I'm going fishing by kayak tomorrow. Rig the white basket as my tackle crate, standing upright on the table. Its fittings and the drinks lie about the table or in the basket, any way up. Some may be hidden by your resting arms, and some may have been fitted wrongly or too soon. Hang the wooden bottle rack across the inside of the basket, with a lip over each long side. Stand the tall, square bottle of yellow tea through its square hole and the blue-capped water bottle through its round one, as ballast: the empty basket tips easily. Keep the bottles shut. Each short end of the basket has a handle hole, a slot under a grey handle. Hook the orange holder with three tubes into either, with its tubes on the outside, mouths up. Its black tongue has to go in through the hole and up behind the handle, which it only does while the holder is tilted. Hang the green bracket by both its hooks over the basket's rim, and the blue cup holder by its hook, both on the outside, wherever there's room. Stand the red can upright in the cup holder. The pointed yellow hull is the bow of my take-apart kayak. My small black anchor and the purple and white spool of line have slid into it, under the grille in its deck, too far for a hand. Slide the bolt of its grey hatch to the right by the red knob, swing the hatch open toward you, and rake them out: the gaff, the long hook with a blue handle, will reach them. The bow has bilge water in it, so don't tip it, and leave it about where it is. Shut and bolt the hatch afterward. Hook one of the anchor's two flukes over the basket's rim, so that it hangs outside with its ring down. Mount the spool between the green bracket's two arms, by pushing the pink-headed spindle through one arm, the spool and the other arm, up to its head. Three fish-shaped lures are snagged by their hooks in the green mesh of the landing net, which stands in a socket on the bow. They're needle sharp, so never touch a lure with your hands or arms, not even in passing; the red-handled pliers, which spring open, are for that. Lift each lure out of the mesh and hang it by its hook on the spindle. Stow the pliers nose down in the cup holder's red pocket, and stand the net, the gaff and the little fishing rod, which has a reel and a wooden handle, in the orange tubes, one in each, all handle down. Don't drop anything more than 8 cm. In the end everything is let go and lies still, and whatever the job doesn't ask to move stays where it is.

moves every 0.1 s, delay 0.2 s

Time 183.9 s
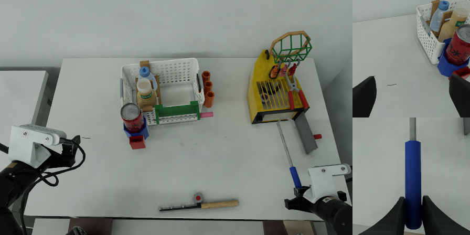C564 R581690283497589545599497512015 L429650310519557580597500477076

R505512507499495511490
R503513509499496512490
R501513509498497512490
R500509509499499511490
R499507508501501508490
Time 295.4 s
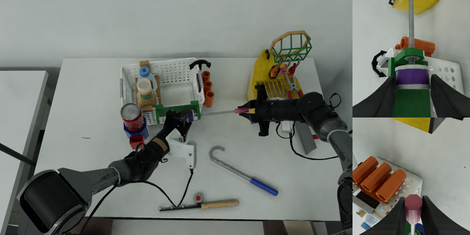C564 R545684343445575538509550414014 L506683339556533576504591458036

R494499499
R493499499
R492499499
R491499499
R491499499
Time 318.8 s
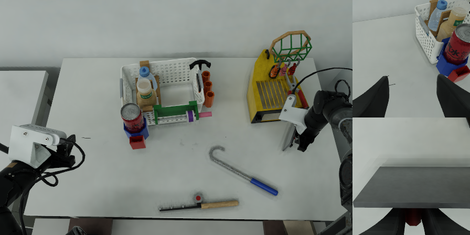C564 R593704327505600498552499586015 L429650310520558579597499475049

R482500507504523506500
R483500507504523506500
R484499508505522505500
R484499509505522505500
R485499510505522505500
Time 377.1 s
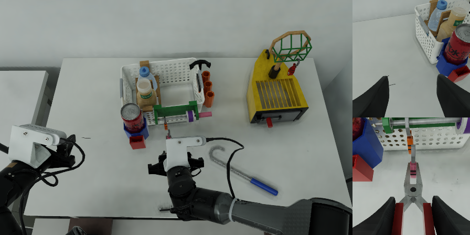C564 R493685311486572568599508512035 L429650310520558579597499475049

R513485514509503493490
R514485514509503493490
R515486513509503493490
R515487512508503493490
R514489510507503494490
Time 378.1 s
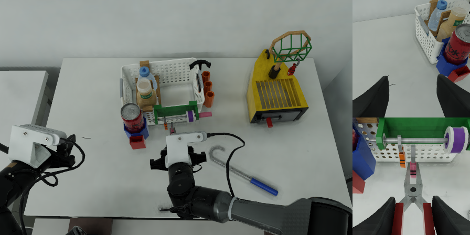C564 R496682314491567573599501511035 L429650310520558579597499475049

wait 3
R501502503
R501502506501501499490
R500502507
R499502507
R497503508
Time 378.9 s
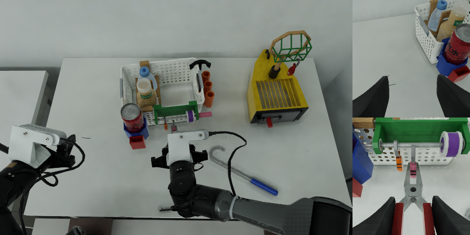C564 R497681315492567574599501510035 L429650310520558579597499475049

R496502508
R495502507
R494502507
R494502507
R493502507
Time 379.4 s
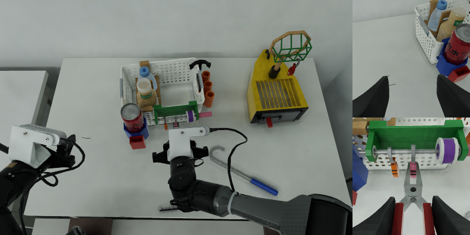C564 R498681318494566575600500508035 L429650310520558579597499475049

R493502504
R493502502
R493502500
R493502500
R493502500
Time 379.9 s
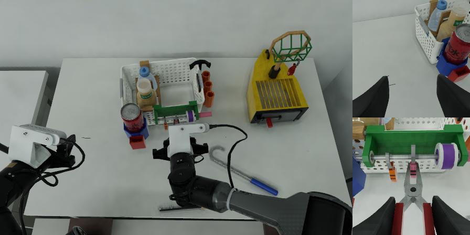C564 R498681321494566575600500508035 L429650310520558579597499475049

R493502500
R494501500
R496501500
R498500500
hold
hold
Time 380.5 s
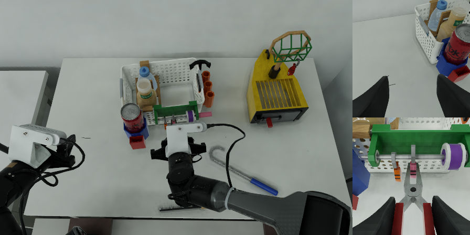C564 R496682321493566574600500510035 L429650310520558579597499475049

hold
R500502500
R500504500
R500507500
R500508500
R501509500
R502510499
R503508499
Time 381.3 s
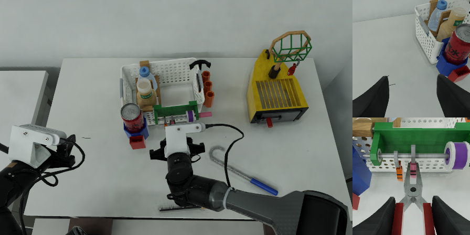C564 R495683321492566574599501511035 L429650310520558579597499475049

R504505499
R504504499
R504503499
R504503499
R504503499
R503502499
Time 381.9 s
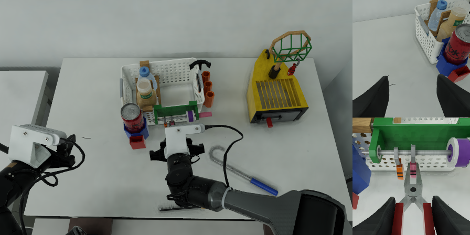C564 R495684321492566574599500511035 L429650310520558579597499475049

hold
hold
hold
R501500500500500500514
R501500500500500500505
hold
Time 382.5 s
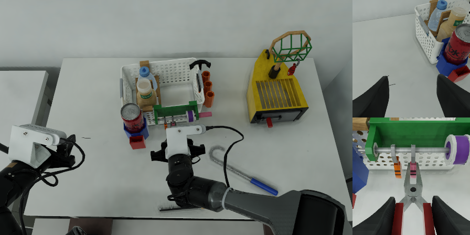C564 R496685321492567574599500510036 L429650310520558579597499475049

hold
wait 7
R500498495
R501496491
R501494487
R502493485
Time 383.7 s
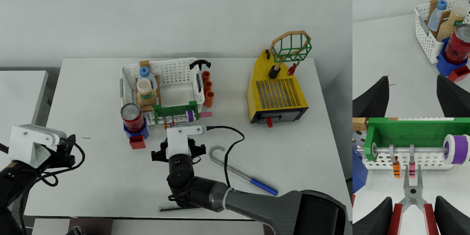C564 R496685321492566574600500510042 L429650310520558579597499475049

R503488483
R504483482
R506475480
R507469477
R514464479500499498500
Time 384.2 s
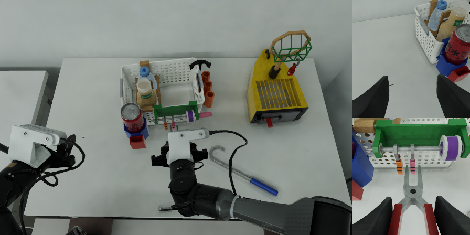C564 R497678314492566575600502510042 L429650310520558579597499475049

R521462481501497498500
R529469487500496497500
R536479493500496495500
R535489496499496494500
R537497500497497493500
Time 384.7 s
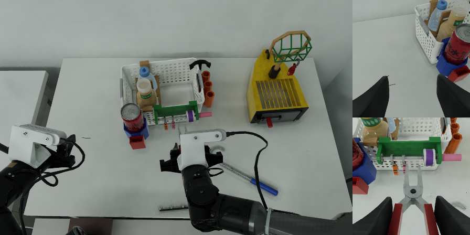C564 R505663308489565575599503512042 L429650310520558579597499475049

R538502502495497492500
R540505503494497491500
R527507502495496493500
R525511503494496493500
R527515505492495493500
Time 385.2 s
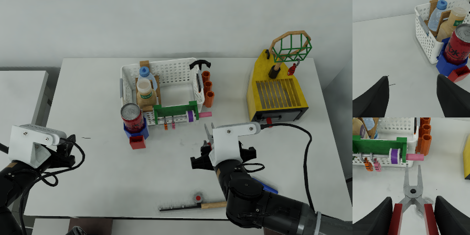C564 R523659308492569572599497513042 L429650310520558579597499475049

R528517505491494493500
R527518507489493495500
R526519509488493497500
R514516508491493498500
R510515511493493501500
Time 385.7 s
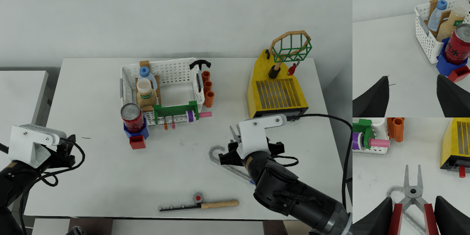C564 R540662310499577564599490514042 L429650310520558579597499475049

R511514517493493504500
R515511525495494506500
R515508530498494508500
R504505525500495507500
R504502529503497508500
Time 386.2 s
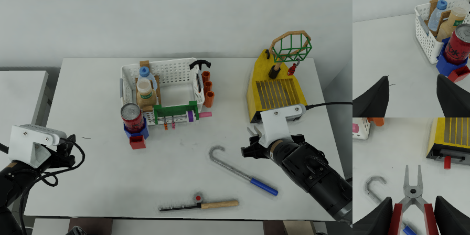C564 R554666314498584555598491517042 L429650310520558579597499475049

R508500535504499509500
R511498539506500509500
R513495542508501509500
R515491544510502509500
R519489546512503508500
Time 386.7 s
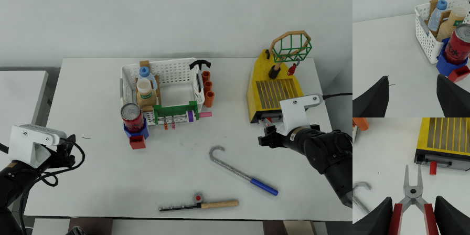C564 R564667320494584554598495518042 L429650310520558579597499475049

R512490540511503507500
R514489540512504507500
R519488542512506507500
R525486544513507506500
R518487539512506506500
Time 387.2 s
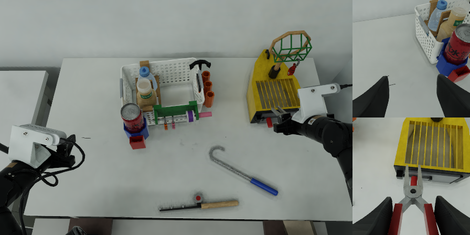C564 R574666329494580559599497515042 L429650310520558579597499475049

R516487537512505506500
R515488536512505505500
R516488535512506505500
R514488533511506505500
R511488530511506505500
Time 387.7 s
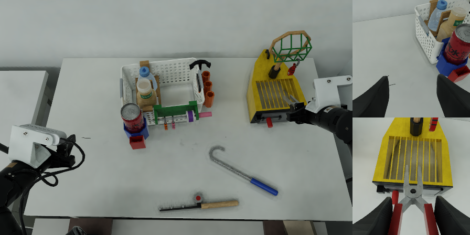C564 R583665337495577564599497511042 L429650310520558579597499475049

R507488530510505505500
R505488530510505505500
R504488529510505505500
R504488529510505505500
R504488529510505505500
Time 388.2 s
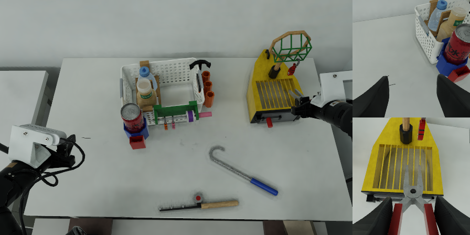C564 R587665341496575566599496510042 L429650310520558579597499475049

R504489528510505505500
R503489525509505505500
R502488522509505505500
R501488521509505505500
R501488520509505505500
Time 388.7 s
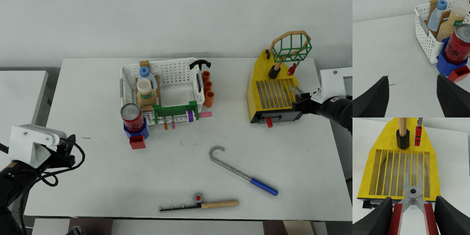C564 R588665344497574567599496509042 L429650310520558579597499475049

R501488520509505505500
R501488520509505505500
R501489517508504505500
R500491512506503504500
R500494507504502502500
R501497503
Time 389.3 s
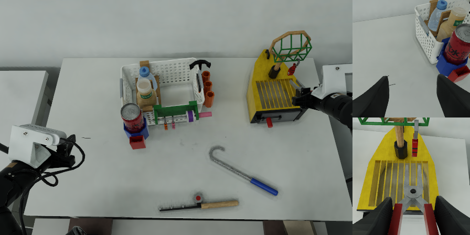C564 R588664348496570571600499506042 L429650310520558579597499475049

hold
hold
hold
hold
R500500501
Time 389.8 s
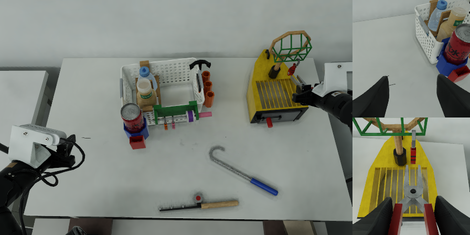C564 R588662349497568573600500505042 L429650310520558579597499475049

R500499503
R500499504
R500498505
R499499505
R499499504
R498500504
R498500504
